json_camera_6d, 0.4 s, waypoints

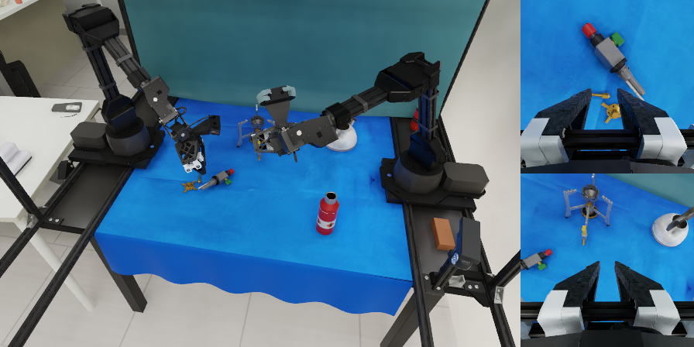R 54 -101 926, -3 -16 99, 98 -21 -1, 20. L -176 -20 1062, 35 65 68, 13 68 -72, 33. Camera 792, -1 -71 -70
{"right": {"position": [0.054, -0.101, 0.926], "rotation": [-0.213, -0.964, -0.157, 0.977, -0.215, -0.008], "gripper": 0.020}, "left": {"position": [-0.176, -0.020, 1.062], "rotation": [0.928, -0.340, -0.150, 0.133, 0.681, -0.720], "gripper": 0.033}}

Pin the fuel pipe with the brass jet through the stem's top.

{"right": {"position": [0.077, -0.116, 0.924], "rotation": [-0.598, -0.780, -0.187, 0.756, -0.626, 0.193], "gripper": 0.021}, "left": {"position": [-0.186, -0.029, 1.072], "rotation": [0.869, -0.070, -0.490, -0.342, 0.631, -0.697], "gripper": 0.026}}
